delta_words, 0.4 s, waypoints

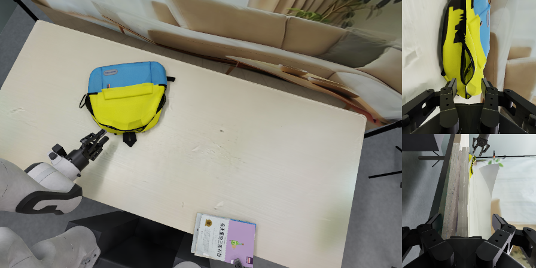R 127 968 -233, -43 3 90, -1 -100 3, 85. L -384 922 216, 51 37 78, 15 -93 34, 43. Camera 1003, 0 97 24, 100 0 0

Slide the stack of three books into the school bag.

R right 0 ccw 1 open 1 L left 9 away 15 tipaway 3 ccw 1 tipleft 2
